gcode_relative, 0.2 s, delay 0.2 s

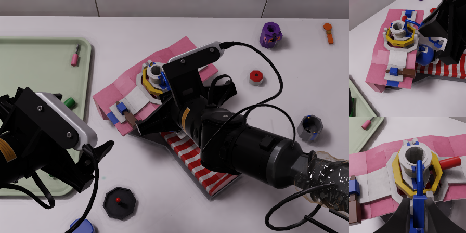R 335 12 183, 65 31 -70, 44 -90 2, 11. L 232 138 289, 63 -48 -61, -65 -75 -9, 97. Camera -28 -8 864, 43 2 -90, 2 -100 -1

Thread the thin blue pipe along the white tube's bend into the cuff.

T1 G91 G1 X4.1 Y0.1 Z1.4 A-1.9 B2.7 C2.0 S0.0
T2 G91 G1 X0.0 Y0.0 Z0.0 A0.0 B0.0 C0.0 S98.7
